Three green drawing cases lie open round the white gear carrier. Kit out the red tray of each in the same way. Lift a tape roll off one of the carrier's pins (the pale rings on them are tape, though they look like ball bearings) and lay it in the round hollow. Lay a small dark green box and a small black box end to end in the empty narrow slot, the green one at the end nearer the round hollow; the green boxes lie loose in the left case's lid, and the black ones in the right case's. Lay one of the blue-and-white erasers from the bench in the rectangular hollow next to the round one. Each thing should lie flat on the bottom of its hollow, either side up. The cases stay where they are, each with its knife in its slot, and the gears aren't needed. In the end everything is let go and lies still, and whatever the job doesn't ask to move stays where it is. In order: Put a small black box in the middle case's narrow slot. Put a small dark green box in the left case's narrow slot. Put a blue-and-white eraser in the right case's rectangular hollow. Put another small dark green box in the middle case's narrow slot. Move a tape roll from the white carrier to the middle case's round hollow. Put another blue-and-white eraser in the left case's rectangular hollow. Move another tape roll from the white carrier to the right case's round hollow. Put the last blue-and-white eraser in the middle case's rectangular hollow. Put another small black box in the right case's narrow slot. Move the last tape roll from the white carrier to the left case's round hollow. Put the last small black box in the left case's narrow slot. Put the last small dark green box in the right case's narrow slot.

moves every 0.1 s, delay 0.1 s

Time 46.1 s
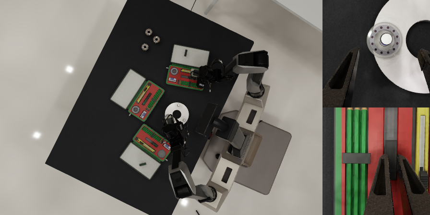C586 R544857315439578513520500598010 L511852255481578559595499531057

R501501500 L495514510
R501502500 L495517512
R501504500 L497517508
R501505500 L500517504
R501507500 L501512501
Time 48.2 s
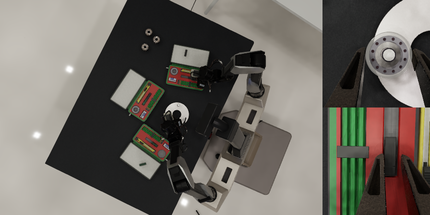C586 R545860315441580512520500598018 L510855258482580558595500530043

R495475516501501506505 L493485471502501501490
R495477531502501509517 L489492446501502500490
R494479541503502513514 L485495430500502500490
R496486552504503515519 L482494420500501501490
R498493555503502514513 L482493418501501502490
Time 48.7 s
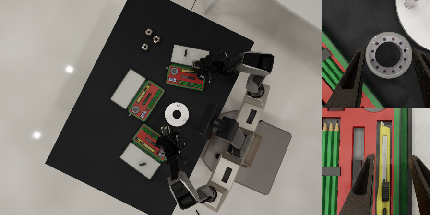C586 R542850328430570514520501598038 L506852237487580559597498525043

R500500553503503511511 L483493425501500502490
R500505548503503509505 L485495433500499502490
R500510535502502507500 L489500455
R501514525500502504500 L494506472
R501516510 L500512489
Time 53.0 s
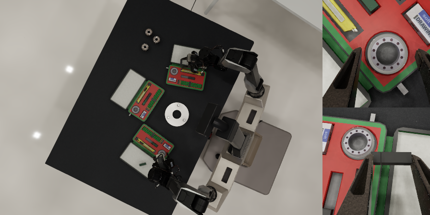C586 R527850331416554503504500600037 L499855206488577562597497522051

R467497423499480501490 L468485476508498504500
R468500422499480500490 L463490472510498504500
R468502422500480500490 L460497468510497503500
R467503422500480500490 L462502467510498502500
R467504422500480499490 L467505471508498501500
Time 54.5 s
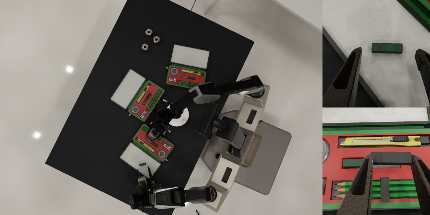C586 R482847227447553433421500562037 L473853187480555581597500524051

R498530494
R499522500
R498517504
R500509502
R501506500
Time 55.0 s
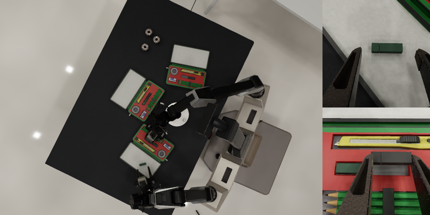C586 R481855224449553432420500560037 L473853187480555581597500524051

R500503500
hold
R500502500
R500503500
hold
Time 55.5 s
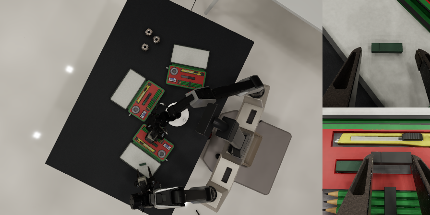C586 R481857224450553432420500559037 L473853187480555581597500524051

hold
hold
hold
hold
R500498501 L499505504
R499496502 L499510508
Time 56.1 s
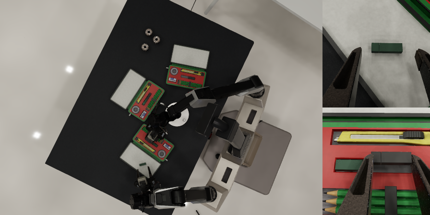C586 R481857224450553432419500559037 L472853187480555581597500524051

R499497503 L499514512
R499498504 L499516513
R499500503 L500515509
R499499503 L501514505
R500502501 L501511501
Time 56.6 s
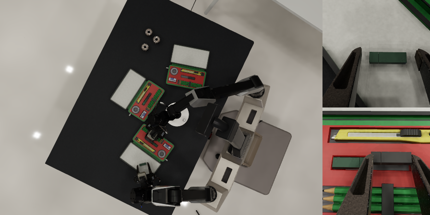C586 R481857225450553432419500559037 L472860191480555581597500524051

R501504500 L501508501
R501503500 L500505500500500499495
R500502500 L500502500500500500495
L499500500500500500460
L499499501500500500460
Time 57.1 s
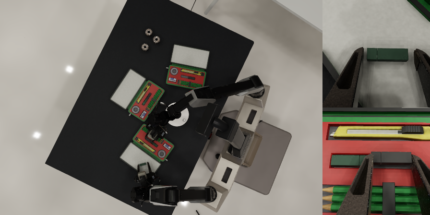C586 R481859225450553432419500559037 L472862191480555581597500524042

L499499501500500501463
L499499501500501501463
L500499500500500500463
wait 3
R500499500500500500514
R500500500500500500508
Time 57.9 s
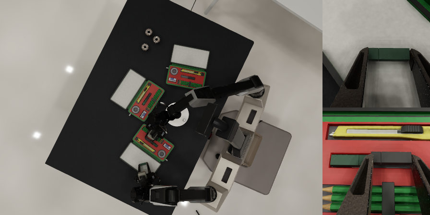C586 R481859225450553432419500559038 L472862191480555581597500524037

R501500500500500500506
hold
hold
hold
R499495499 L499496501
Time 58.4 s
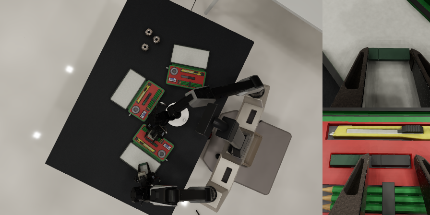C586 R481859225450553432420500559045 L472862191480555581597500524037

R499492498 L499493502
R500483501500501500500 L500485503
R502476502500502500500 L499477504
R512466516501506500500 L503472514500502502490
R520461529501510500500 L508471523500503502490
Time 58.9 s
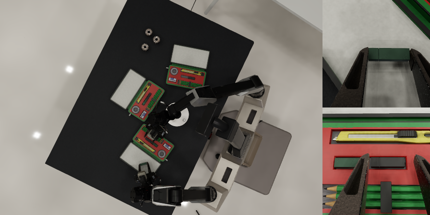C586 R482854227449554433421500561045 L473857193481556581597497524037

R533460547501515499509 L518476541500505503490
R539458559502519500509 L525481554500507503490
R547466567502521499512 L534488566501509502490
R549472570502522499508 L537493571501509501490
R549481570502522498512 L539495573502510500490
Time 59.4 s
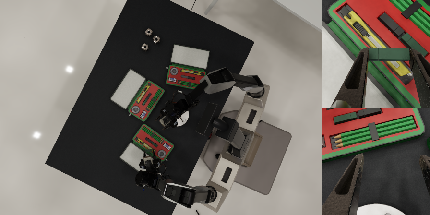C586 R499842250434559453442500582059 L483850216486557581599500517037

R548488569501522498509 L539496572502509500490
R548492568501521498511 L538497572502509500490
R548493568502521498507 L538499573501509499490
R548492568501522497507 L538502573500509499490
R548492567500522497505 L538502574501509499490
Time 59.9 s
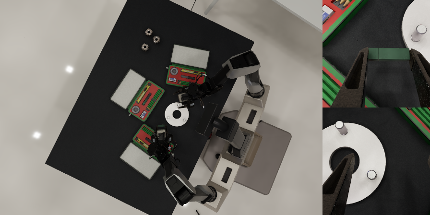C586 R523840283426565482476500597075 L501848250496556583600501504037

R548492567501522498500 L538503574500509499490
R549494567501523498500 L538505573499509499490
R549494566500523498500 L539505573500508499490
R548494566500522498500 L539507573500508499490
R547494564500522498500 L539508573499508499490
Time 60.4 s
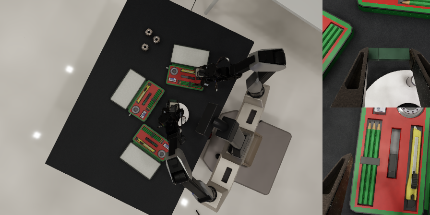C586 R549840319431571513518500598079 L520846289509555583599501489037

R546495563500522497500 L538509573499508499490
R538496551500518498500 L534509563499507499490
R530497541501515498500 L531511554499506499490
R517499524501509498500 L521517536499504500490
R509500513501505499500 L514521522
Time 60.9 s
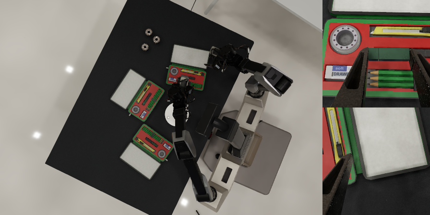C586 R565839341439574529543500590079 L533846315517554582598500480037

R503501503 L506526509
R501501502 L501525503
L497520500
L497515499
L499509499
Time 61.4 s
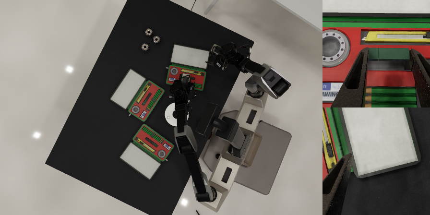C586 R567838343440574531546500589079 L535855319518555581598500479037

L501506499
L500503500
hold
L500503500
hold
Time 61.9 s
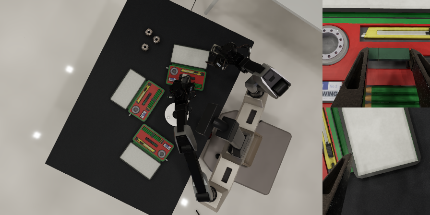C586 R567839343440574531546500589079 L535857319518556581598500479037

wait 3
L499498499
L498497498
L498499498
L499502498
L500505498
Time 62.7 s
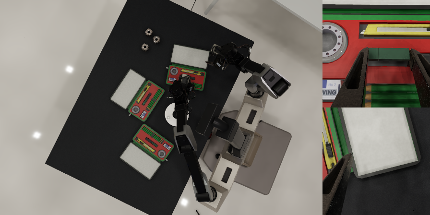C586 R567839343440574531546500589079 L535858318518556581598499478037

L501507499
L501506499
L500504499
L501503499
hold
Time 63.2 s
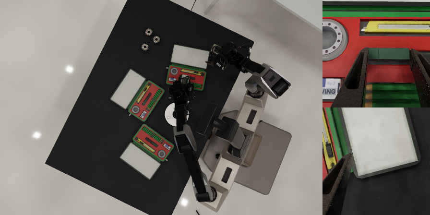C586 R567839343440574531546500589079 L535859318518556581598500479037

hold
hold
L500500499500501500514
L500500499500501500508
L500501499500500500506
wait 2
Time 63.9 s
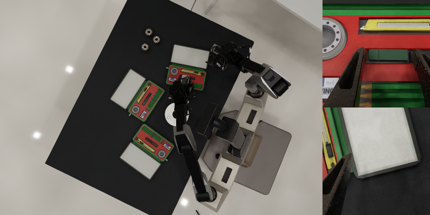C586 R567839343440574531546500589079 L535860318518556581598500478045

hold
L500495501
L500491503
L501482500499499500500
L501475497
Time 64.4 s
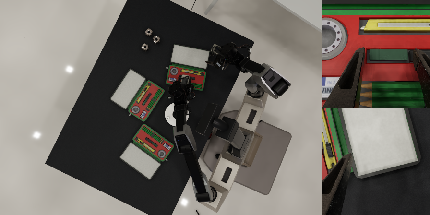C586 R567839343440574531546500589079 L535859318518557580598500478045

L505467480497497500516
L503458466495494501516
L505455449491493502525
L505453440490492502517
L505458444492492501511
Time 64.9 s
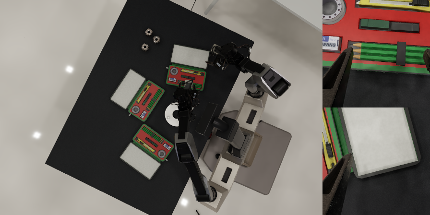C586 R567839343440574531546500589079 L537848302510568573599500487072

L504465451494493500500
L502477469497496500500
L501487484499499500500
L500495494
L501498497
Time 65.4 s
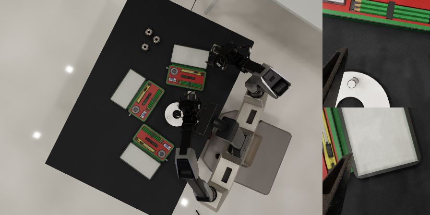C586 R567839343440574531546500589079 L538837286504573568600500495079

L501500499
hold
hold
hold
hold
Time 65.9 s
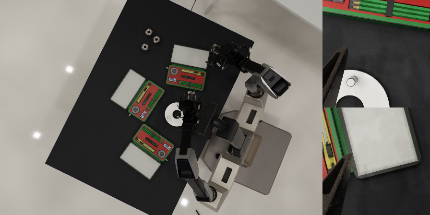C586 R567839343440574531546500589079 L538837286504574567600499495079

hold
hold
hold
hold
hold
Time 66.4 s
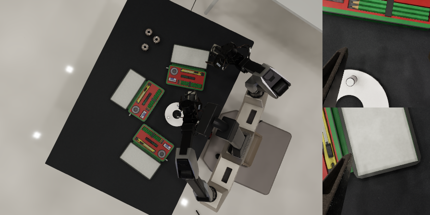C586 R567839343440574531546500589079 L538837286504574567600499495079

hold
hold
hold
hold
hold
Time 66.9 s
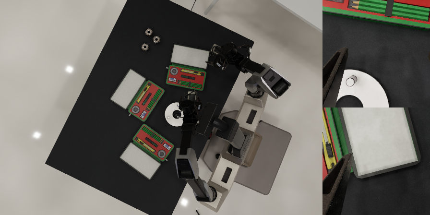C586 R567839343440574531546500589079 L538837286504574567600499495079

done
